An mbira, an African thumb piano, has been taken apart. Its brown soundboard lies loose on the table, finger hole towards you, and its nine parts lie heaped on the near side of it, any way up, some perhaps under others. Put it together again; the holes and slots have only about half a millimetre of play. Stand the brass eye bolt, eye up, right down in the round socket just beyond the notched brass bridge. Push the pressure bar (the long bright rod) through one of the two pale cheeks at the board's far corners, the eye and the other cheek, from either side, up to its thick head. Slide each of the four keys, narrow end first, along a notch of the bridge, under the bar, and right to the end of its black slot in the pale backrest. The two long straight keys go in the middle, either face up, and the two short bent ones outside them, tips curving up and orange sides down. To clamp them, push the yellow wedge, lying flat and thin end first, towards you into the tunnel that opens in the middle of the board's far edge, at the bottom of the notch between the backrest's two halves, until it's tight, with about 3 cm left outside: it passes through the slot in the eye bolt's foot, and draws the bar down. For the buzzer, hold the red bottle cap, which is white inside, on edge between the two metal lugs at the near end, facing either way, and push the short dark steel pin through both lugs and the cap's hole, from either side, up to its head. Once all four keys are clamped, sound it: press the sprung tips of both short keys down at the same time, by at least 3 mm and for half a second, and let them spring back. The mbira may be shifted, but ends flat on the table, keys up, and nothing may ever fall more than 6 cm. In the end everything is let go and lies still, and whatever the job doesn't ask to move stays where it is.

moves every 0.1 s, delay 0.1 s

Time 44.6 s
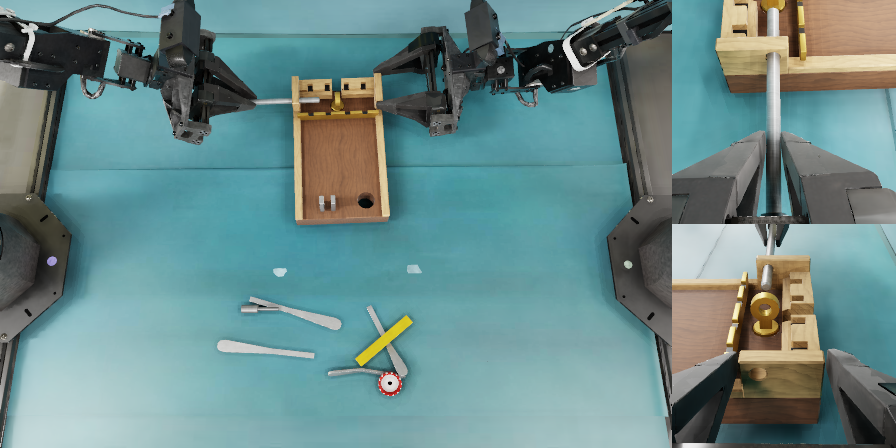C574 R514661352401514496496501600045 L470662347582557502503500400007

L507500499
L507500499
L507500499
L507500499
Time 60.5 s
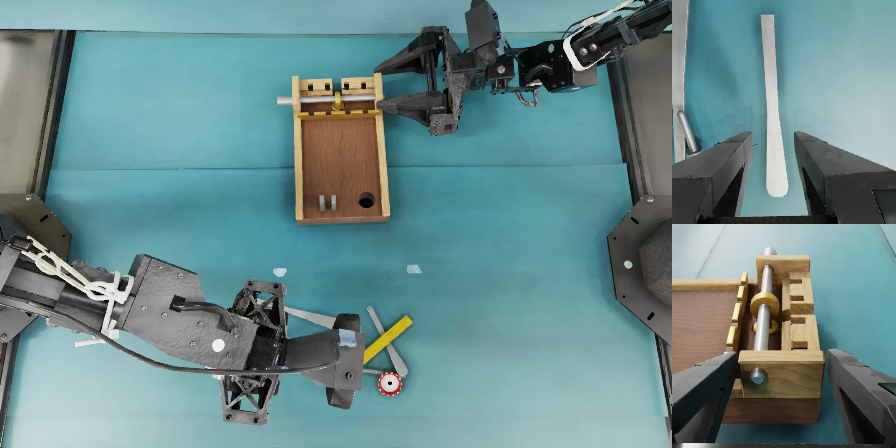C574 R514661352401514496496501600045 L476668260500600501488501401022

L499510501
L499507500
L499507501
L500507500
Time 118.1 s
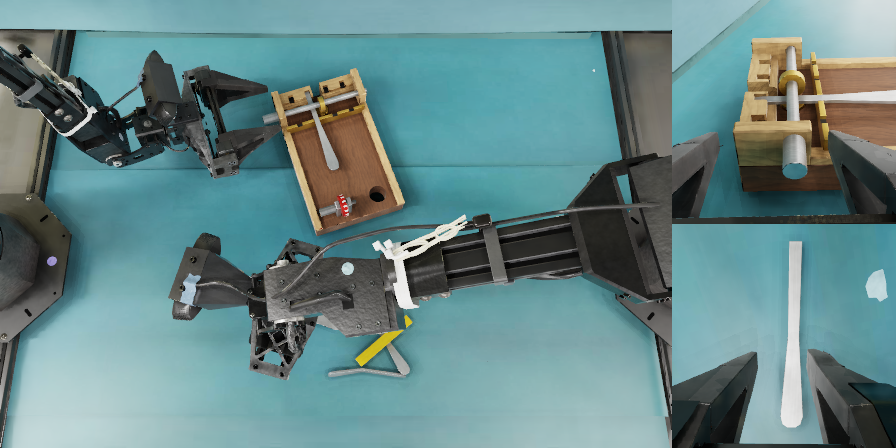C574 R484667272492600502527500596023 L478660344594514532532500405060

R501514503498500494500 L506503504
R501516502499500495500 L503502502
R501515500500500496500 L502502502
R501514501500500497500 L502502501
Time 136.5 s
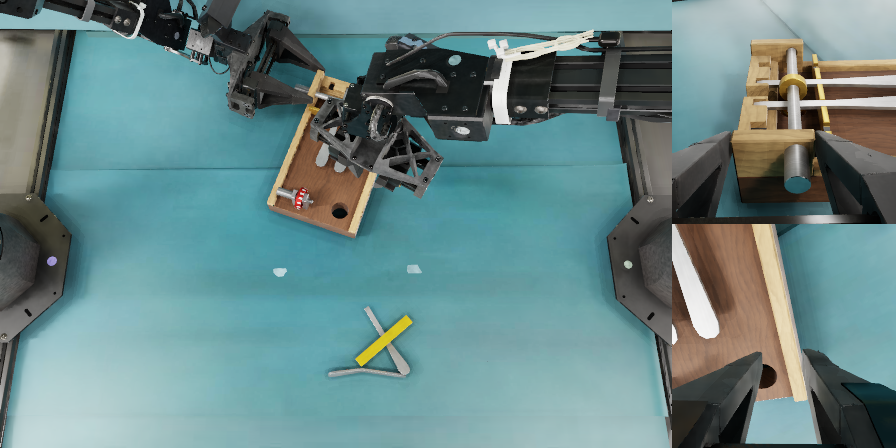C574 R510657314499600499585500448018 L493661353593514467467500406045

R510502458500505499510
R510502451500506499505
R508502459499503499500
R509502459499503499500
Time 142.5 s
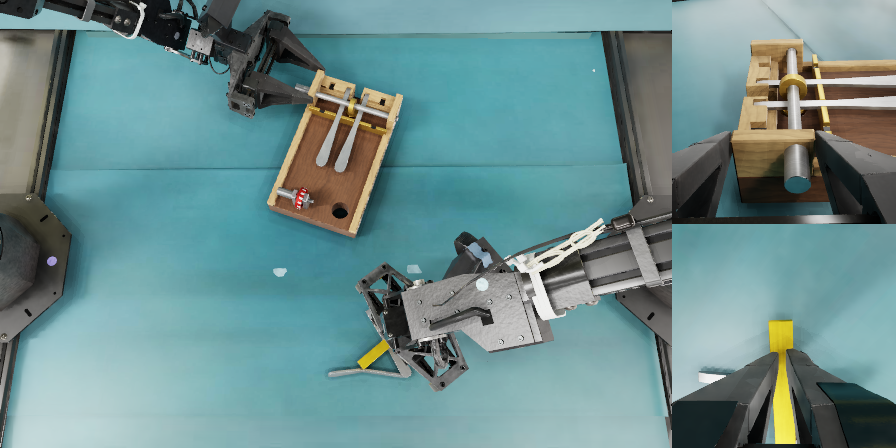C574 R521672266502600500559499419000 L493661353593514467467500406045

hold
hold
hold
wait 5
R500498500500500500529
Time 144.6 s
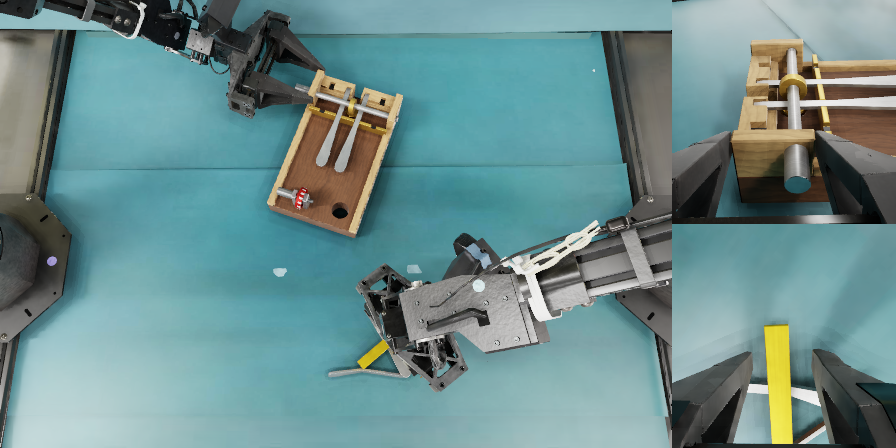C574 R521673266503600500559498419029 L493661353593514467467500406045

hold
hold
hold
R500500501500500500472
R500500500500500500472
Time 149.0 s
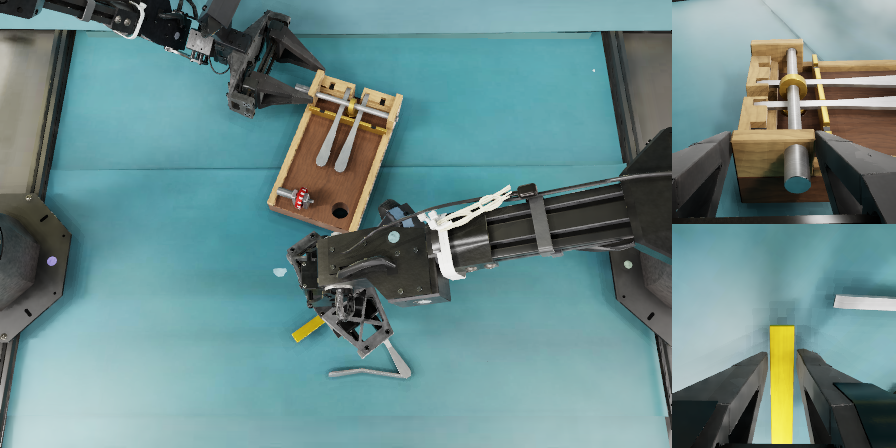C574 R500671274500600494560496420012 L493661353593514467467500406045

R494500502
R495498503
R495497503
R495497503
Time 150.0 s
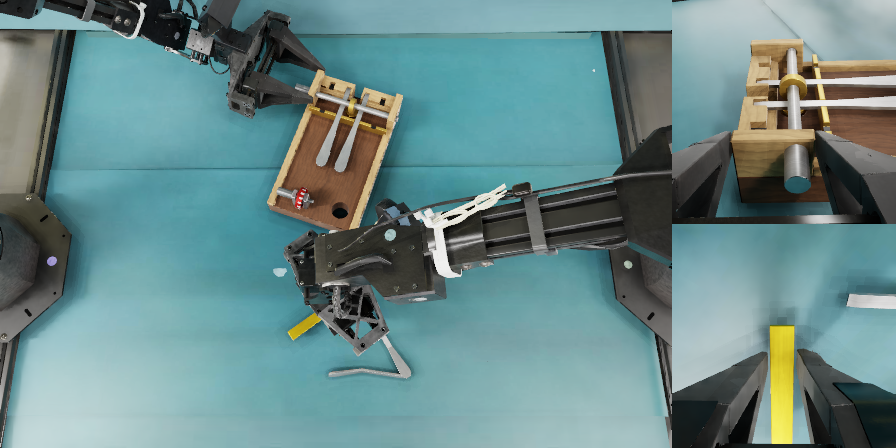C574 R498671275498600494559496420012 L493661353593514467467500406045

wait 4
R501502500
R503504500500500499490
R503505500
R504507500
R504509500
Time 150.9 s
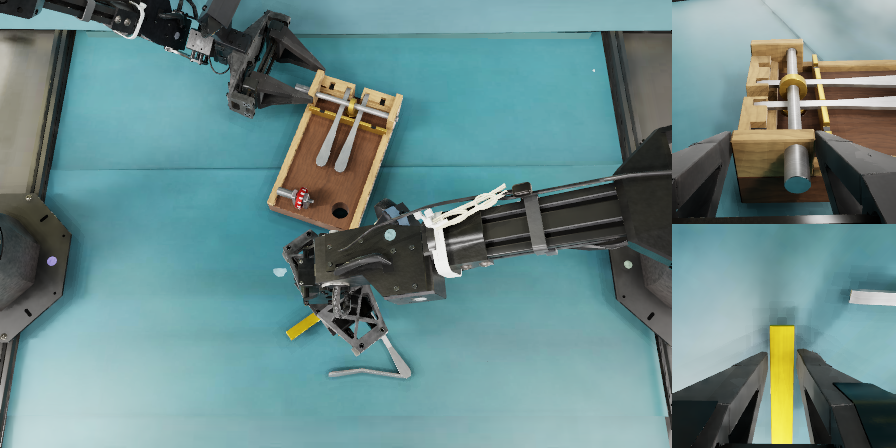C574 R498671275497600494559497419012 L493661353593514467467500406045

R504511500
R505513500
R504509500
R503506500500500499490
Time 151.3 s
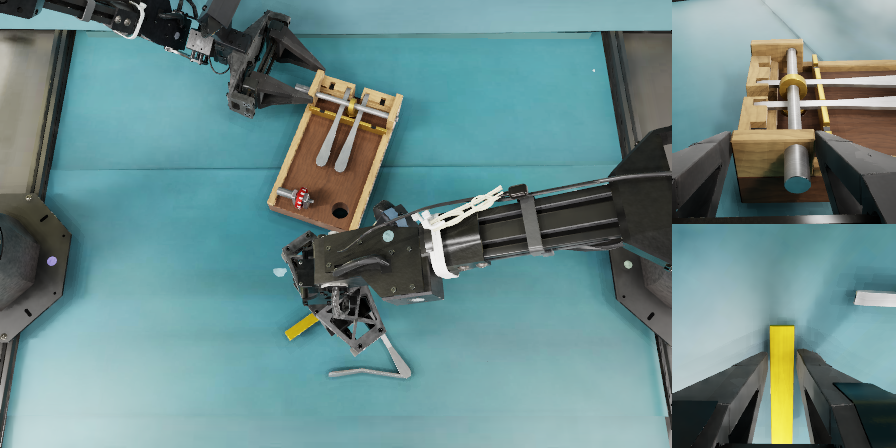C574 R497673275497600494559497419012 L493661353593514467467500406045

R503505500
R503505499
R504505500
R504505500
R504505499
R504505501
R504505500
R504505500
R500500500500500500490
R500500500
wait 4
R501500499500500500514
R501500500500500500514
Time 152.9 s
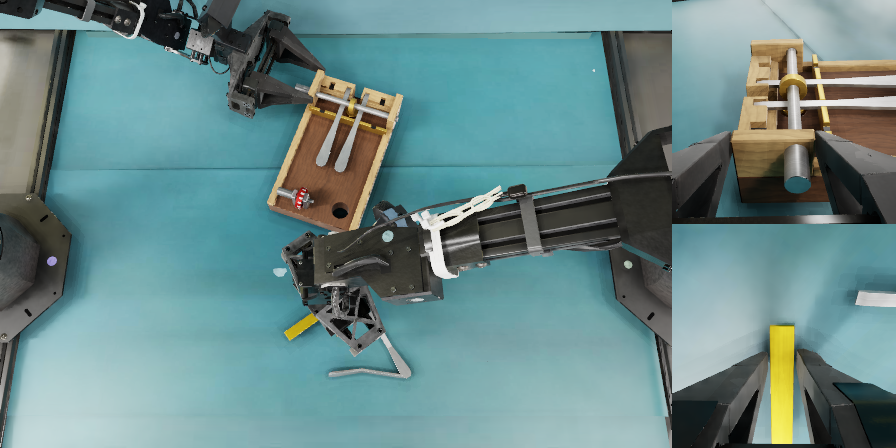C574 R497673275497600494559497419013 L493661353593514467467500406045

R500500499500500500511
hold
hold
hold
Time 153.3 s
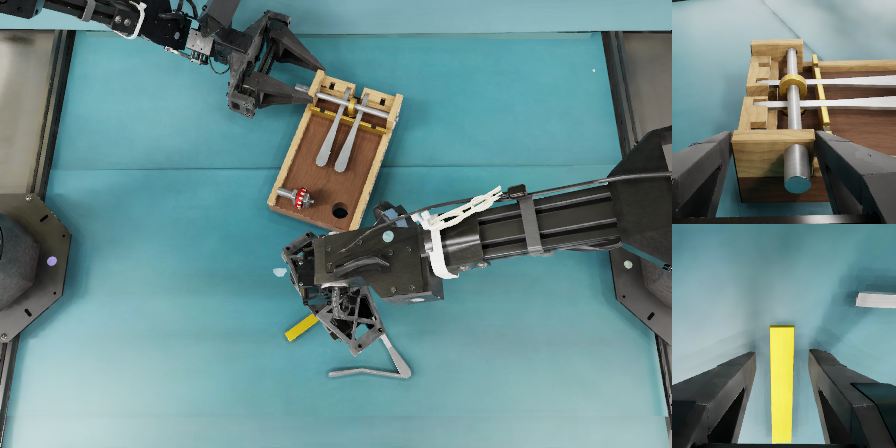C574 R497673275496600494559497419025 L493661353593514467467500406045

hold
R500495500
R500491500
R502484499500498500500
R502475498500496501500
R503474497501488502500
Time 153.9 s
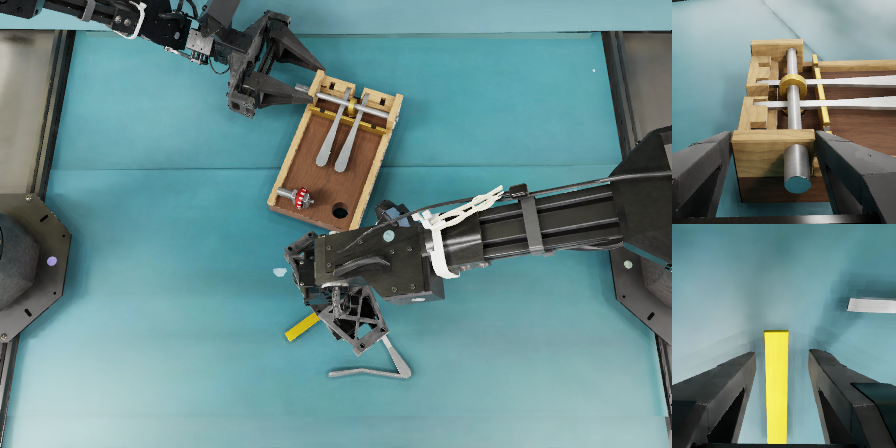C574 R499672275499600494560496420025 L493661353593514467467500406045

R505479494501481503500
R508486491501477502500
R510489488501476501500
R511490488501476501500
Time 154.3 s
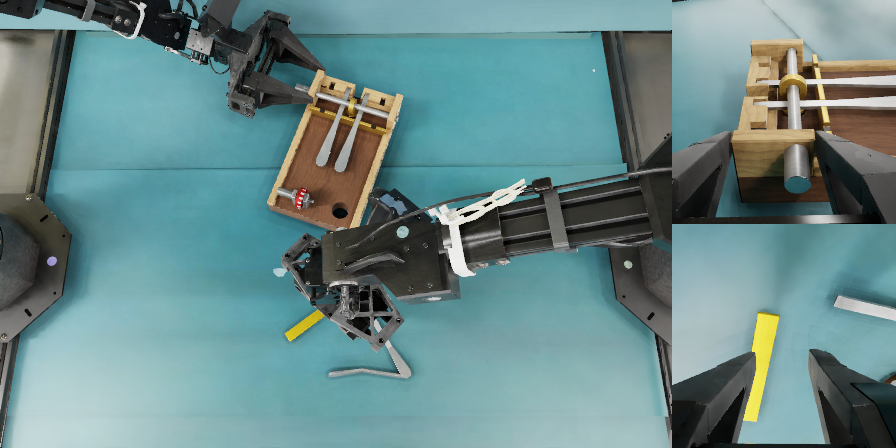C574 R501667274499600494576497435025 L493661353593514467467500406045

R511490488502476502500
R511490489502477502500
R511491489502476501500
R511490488501476501500
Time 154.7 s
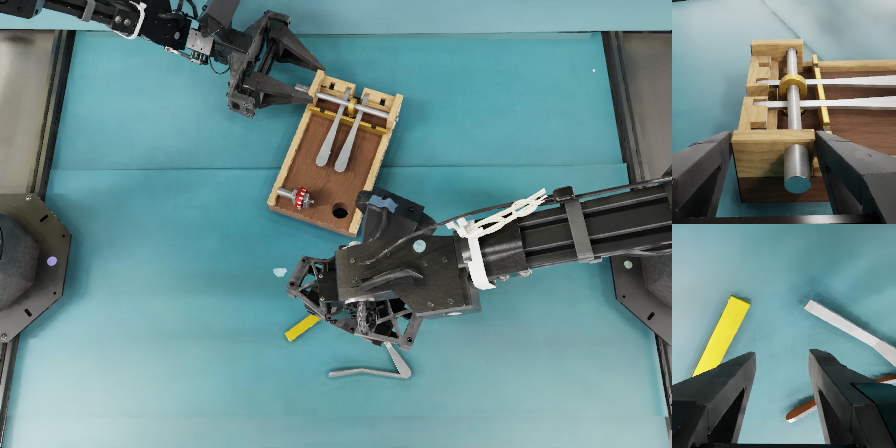C574 R505665271500600495592498460025 L493661353593514467467500406045

R512491489501476501500
R511490489501476502500
R511490489502476502500
R511490489502476502500
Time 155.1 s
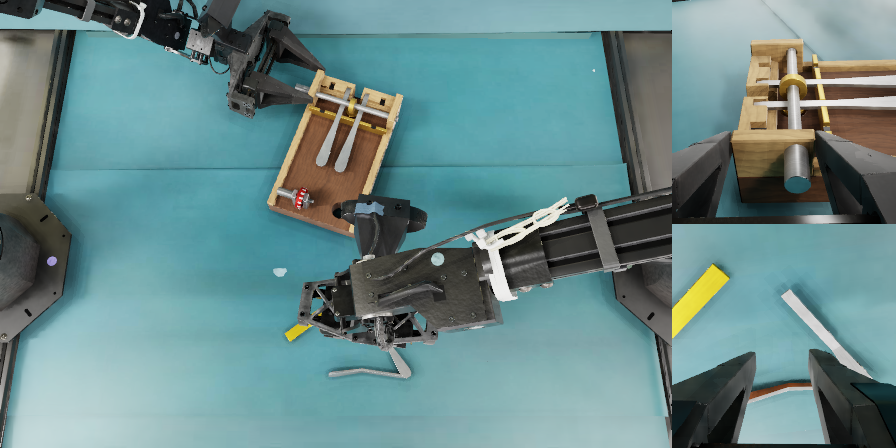C574 R509663268501600496599498488025 L493661353593514467467500406045

R511492488502476501500
R511492489501476501500
R511492490501476501500
R511494491502477501500
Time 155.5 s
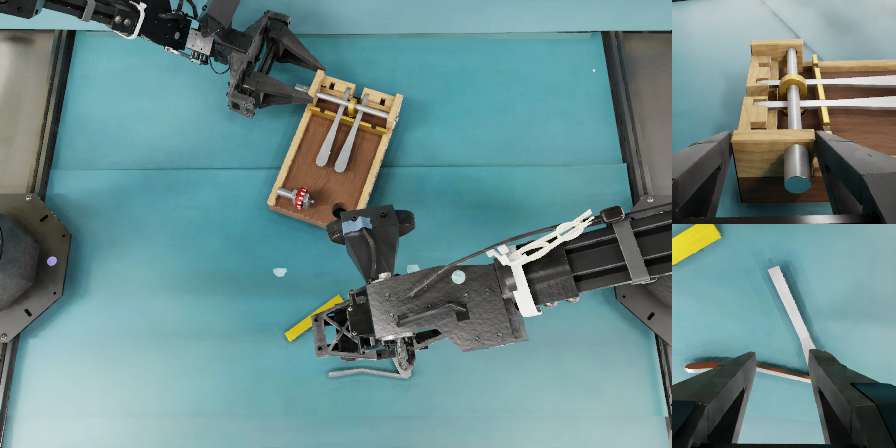C574 R513661265502600498598498518025 L493661353593514467467500406045

R510496491502477501500
R507502493501479501500
R503506495501484502500
R502507496501488502500
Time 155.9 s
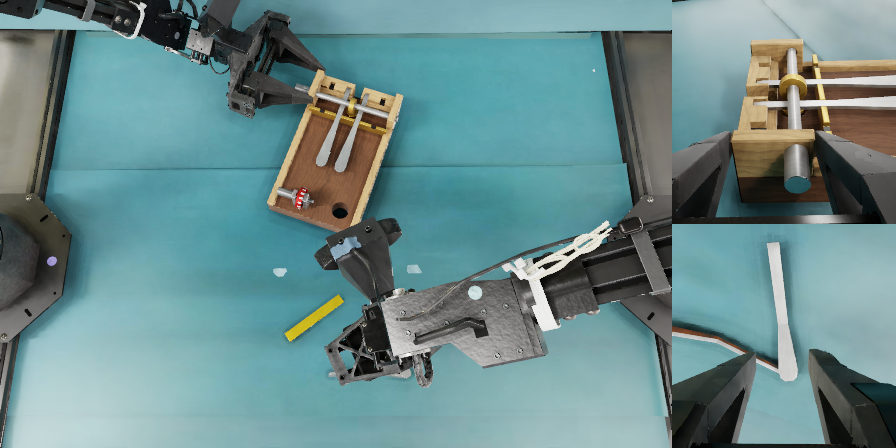C574 R516662263503600500590498543025 L493661353593514467467500406045

R501507497501493501500
R500507497500496501500
R500509498
R500511498
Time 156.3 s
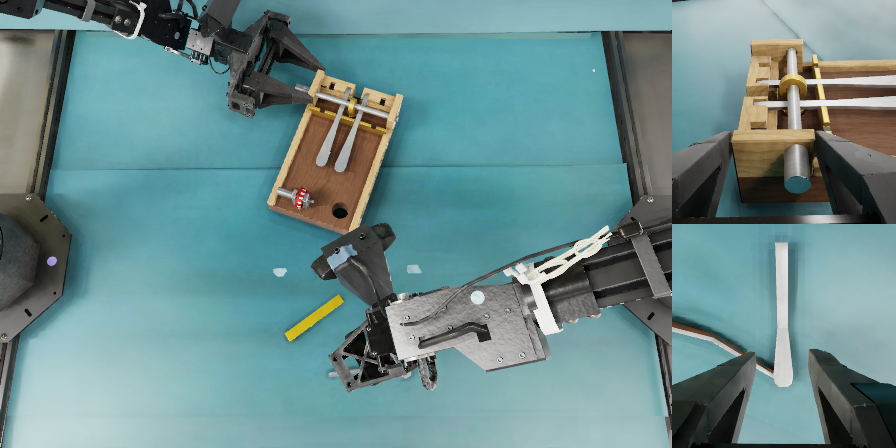C574 R516664262501600500587499549025 L493661353593514467467500406045

R501510498
R501507498
R500504498
R501503498
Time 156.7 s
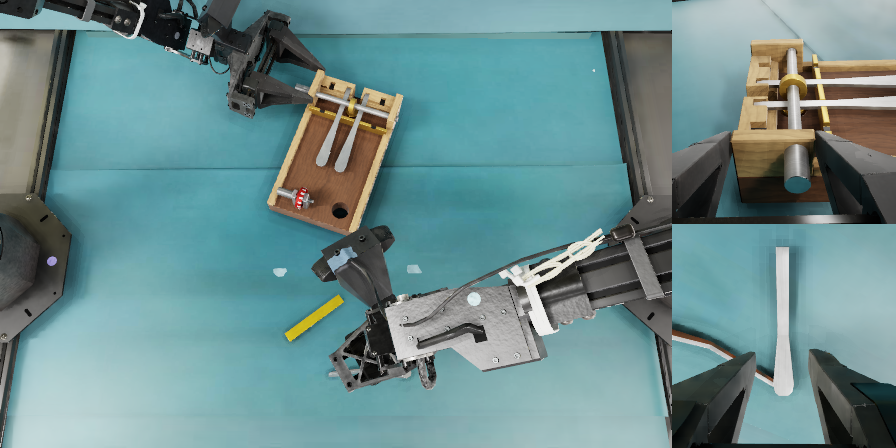C574 R517666262501600500587499550025 L493661353593514467467500406045

R501503498
R500502499
R500502499
hold
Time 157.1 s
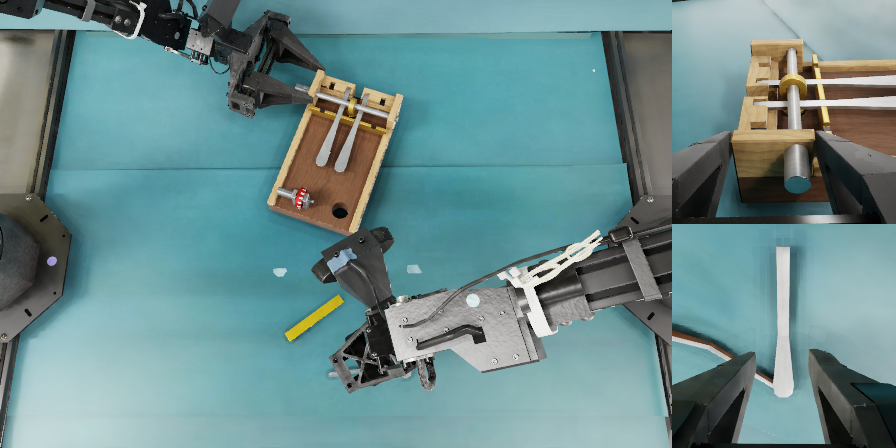C574 R517666262501600500587499550025 L493661353593514467467500406045

hold
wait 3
R501504499504500502500
R502508498507500504500
R502510496509500505500
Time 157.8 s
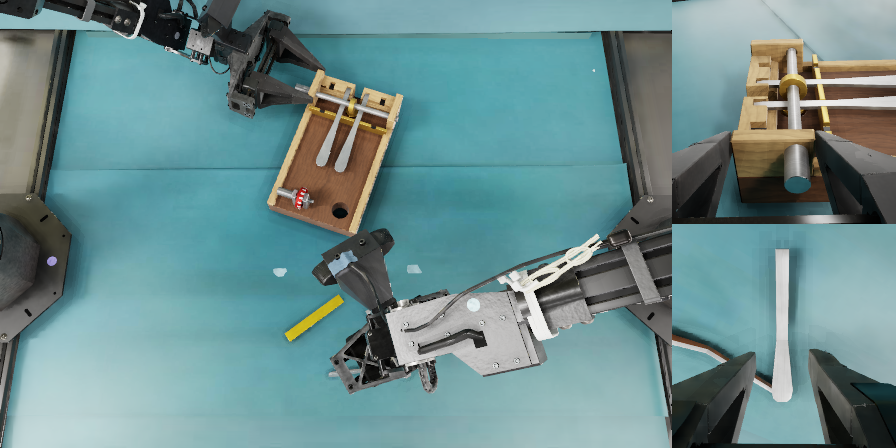C574 R517667262500600503586499550025 L493661353593514467467500406045

R502510496509500505500
R501507499506500504500
R501507500503500502500
R500507502
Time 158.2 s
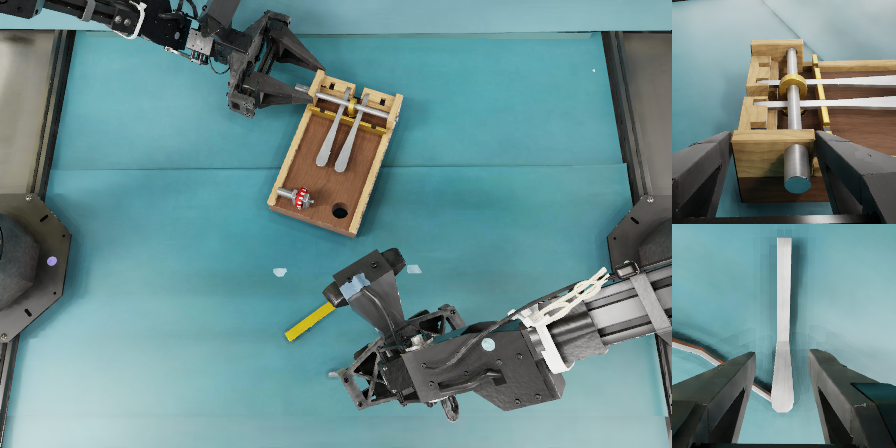C574 R518671260495599511586499551025 L493661353593514467467500406045

R500508501
R500506500
R500506500
R501506500
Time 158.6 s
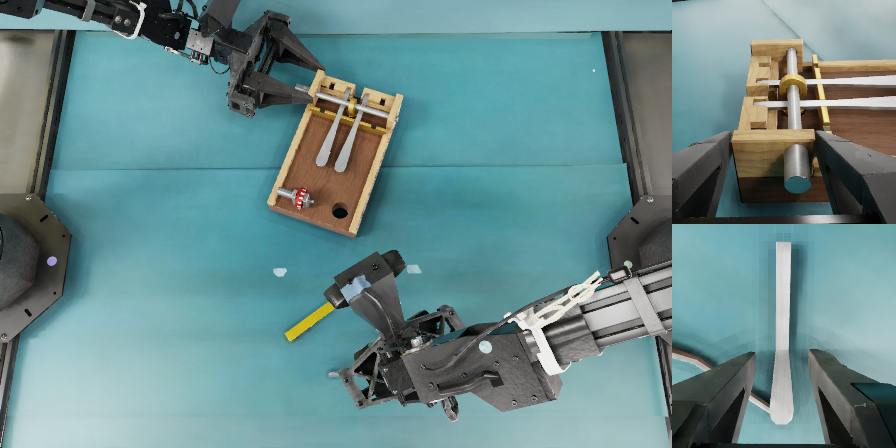C574 R518673261494599512586499551025 L493661353593514467467500406045

R501505501
R501505501
R501504501
R501504501
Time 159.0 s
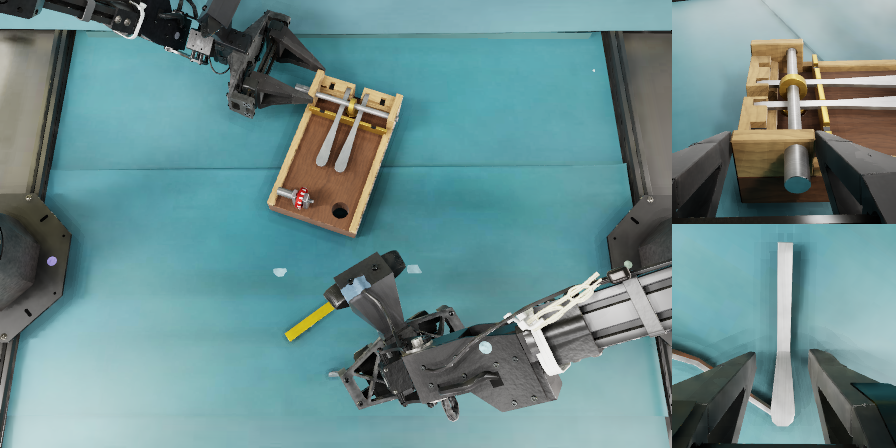C574 R517673261494599512586499551025 L493661353593514467467500406045

R501504501
R501504501
R501504501
R501504501
R501504501500501499476
R501503501500501499476
R502503501501501499488
R503504501501501499494
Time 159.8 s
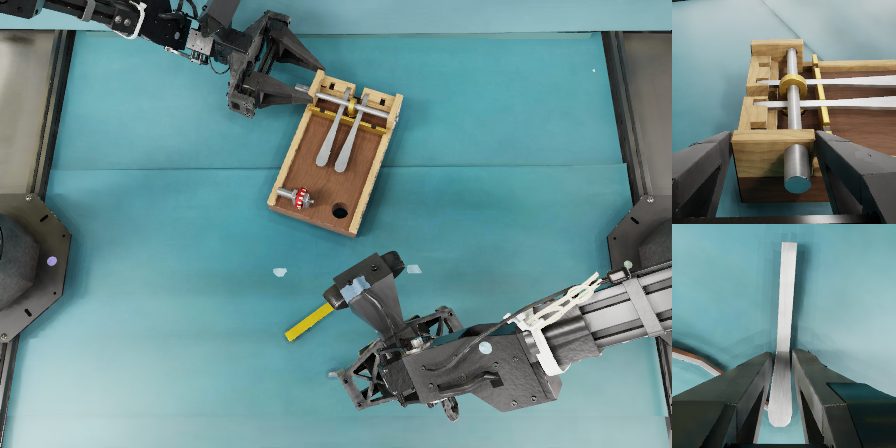C574 R517673260493599512586500551007 L493661353593514467467500406045

R503504502501501499494
R503504502500501498494
R503503501
R502503502
R502503502
R502503502
R502503502
R502503502
R502503502
R503504502
R502503502
R502504502
R502503502
R502503502
R502503502
R502493504500502501494
R501482506499502503494
R498476519498507503494
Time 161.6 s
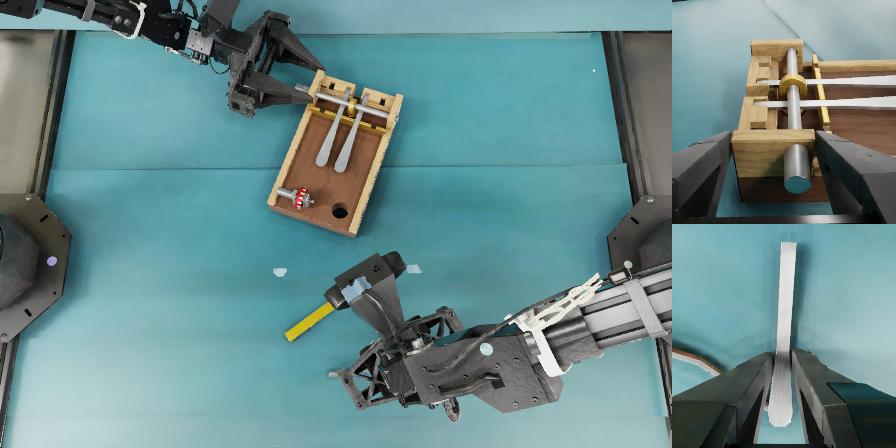C574 R518673260493599512586500551007 L493661353593514467467500406045

R494472531498512503494
R493475536498514503494
R493479539498515502494
R492482540498516501494
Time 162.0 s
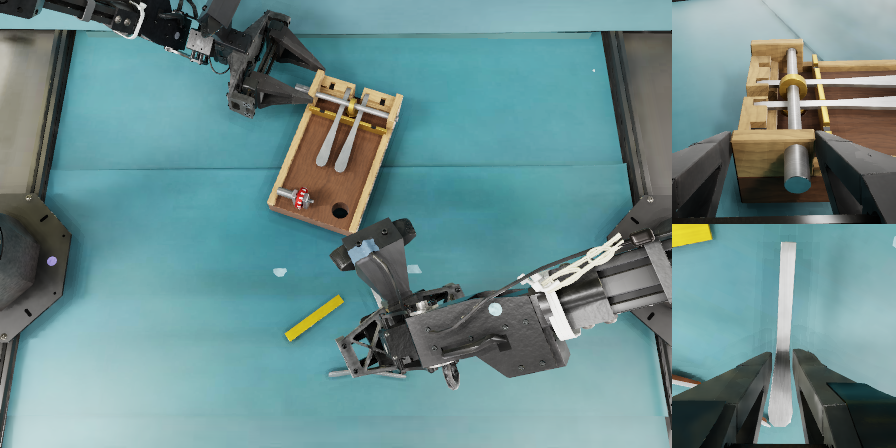C574 R517667269493599511591502541007 L493661353593514467467500406045

R492484537498515500494
R489482539498516502494
R488481540498516502494
R489481538498515502494
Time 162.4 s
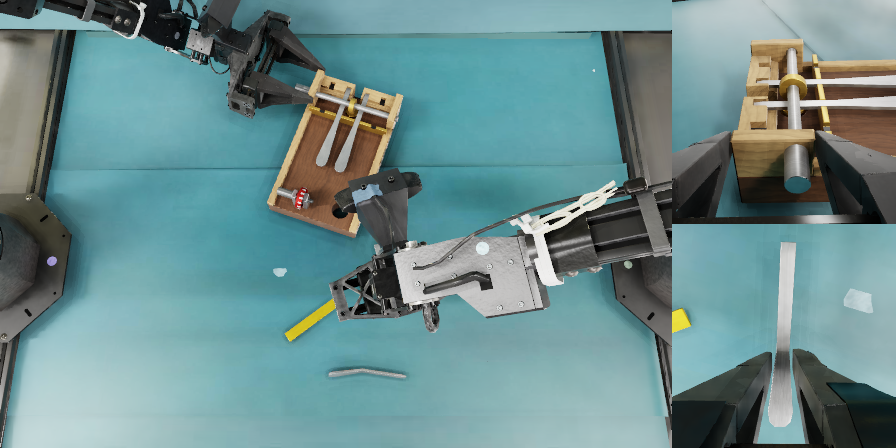C574 R516664283498599510597500523007 L493661353593514467467500406045

R488481539498515503494
R489482541498516503494
R489483540498515503494
R489484541498515502494
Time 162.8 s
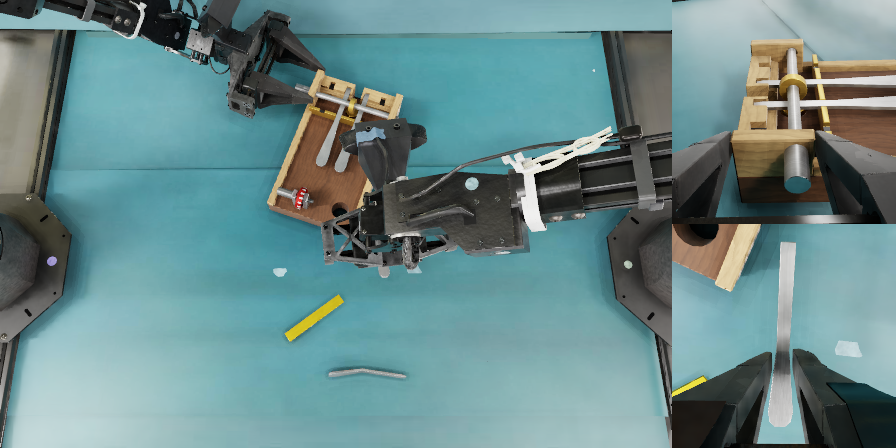C574 R514660294499600509600501508007 L493661353593514467467500406045

R490486542497515502494
R490486542498515502494
R490485543498515503494
R490485542498514503494
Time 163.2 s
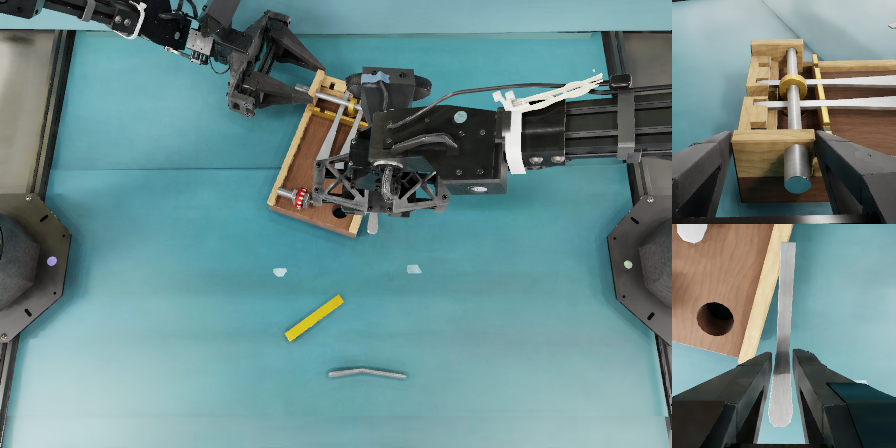C574 R511657309500600506599501490007 L493661353593514467467500406045

R490486539498513503494
R493489529499510502494
R493494524499509501494
R494498519498507500494
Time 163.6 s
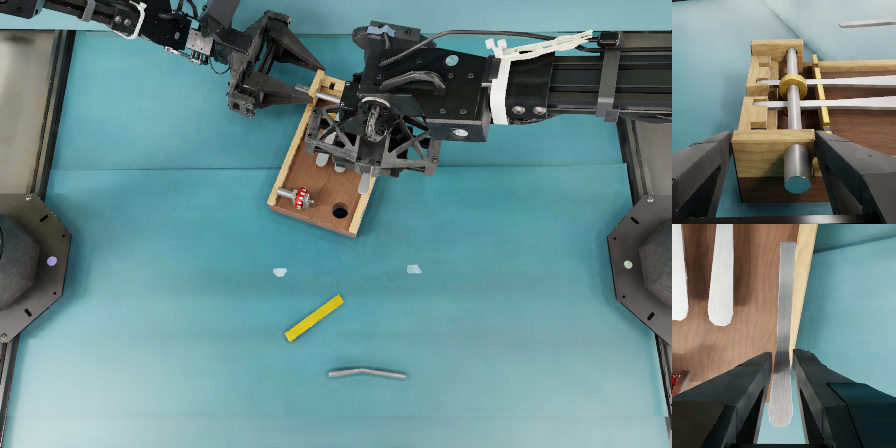C574 R510655318500600504598501479007 L493661353593514467467500406045

R495500519498507500494
R495499519498507500494
R495497515499505501494
R496498510500503501494
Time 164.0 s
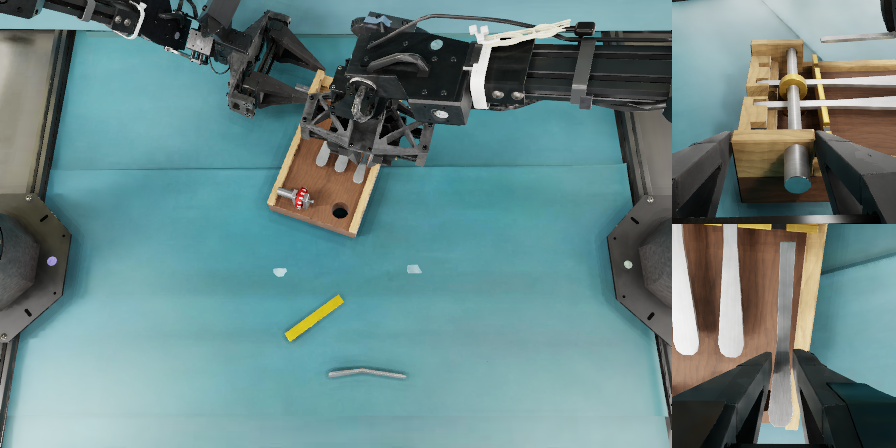C574 R509658323503600501596497472007 L493661353593514467467500406045

R496499507500502502494
R496500506500502502494
R496501507501502502494
R497501507501502502494
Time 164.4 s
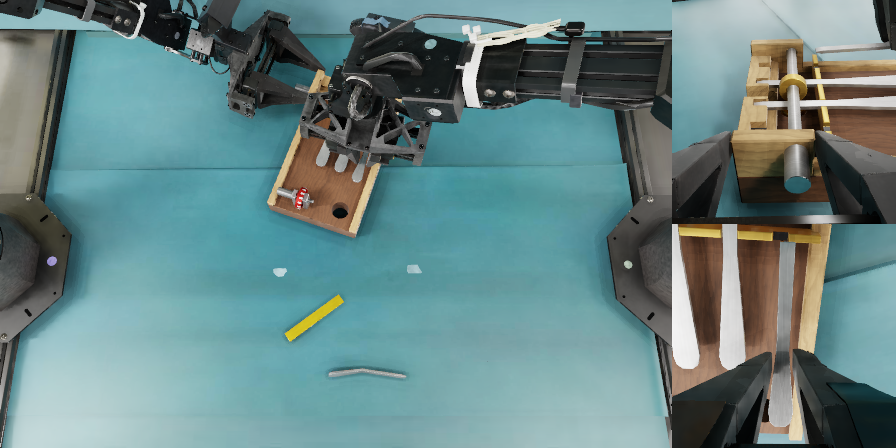C574 R509660323503600501596497472007 L493661353593514467467500406045

R498498507
R499497506
R500496505
R500496505
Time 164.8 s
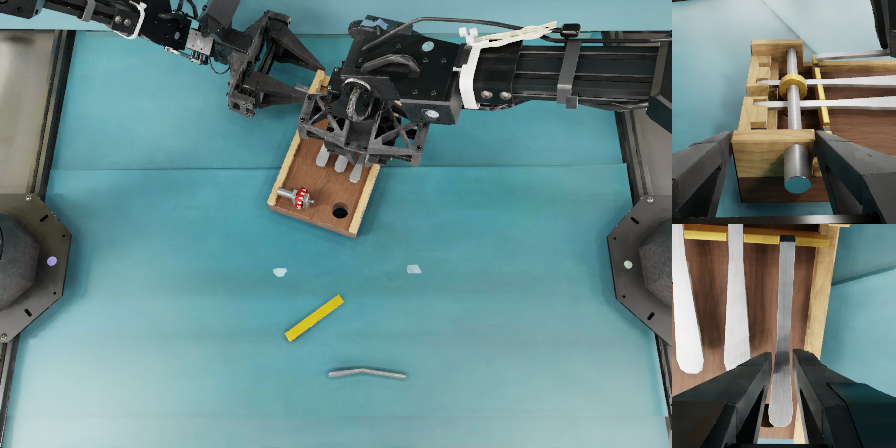C574 R508661323503600501596498472007 L493661353593514467467500406045

R500496505
R500496505
R499496503
R499496502
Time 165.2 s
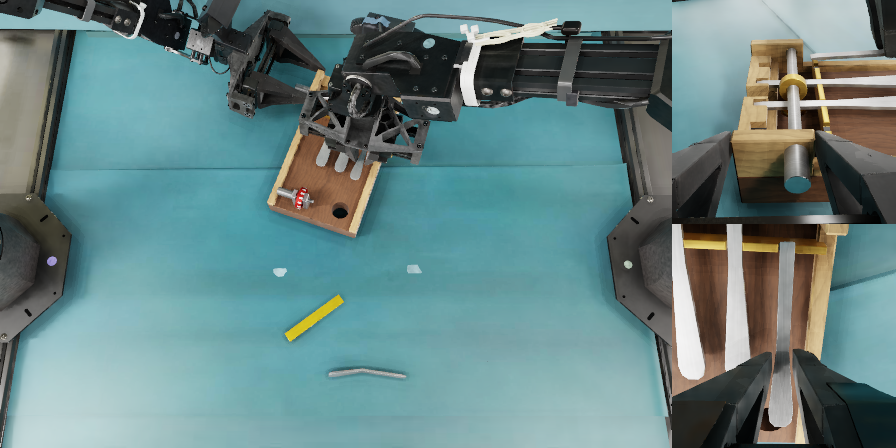C574 R508661325503600501596498471007 L493661353593514467467500406045

R498496500
R498497500
R498497500
R498497500
R498497500
R498497500
R499497500
hold
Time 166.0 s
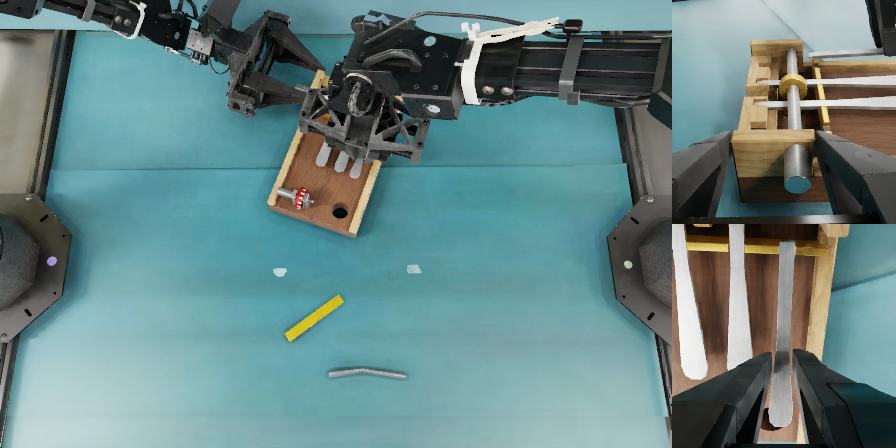C574 R508660325502600501595498470007 L493661353593514467467500406045

hold
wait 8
R500504499501500501494
R500506499
R501506499
